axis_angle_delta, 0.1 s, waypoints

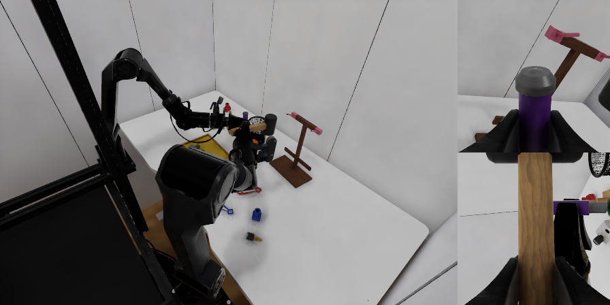R 327 -61 243, 67 74 -8, -9 -2 -100, 22. L 413 34 191, 78 -62 -4, -54 -70 47, 17. Camera -83 -512 696, 46 59 -67, 79 -61 0

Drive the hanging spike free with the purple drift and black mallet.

right position: 0.0 -0.1 0.0; rotation: -0.62 0.15 -0.77 0.5; gripper: 0.0
left position: -0.2 0.0 -0.8; rotation: 0.61 0.72 -0.33 1.6; gripper: 0.0
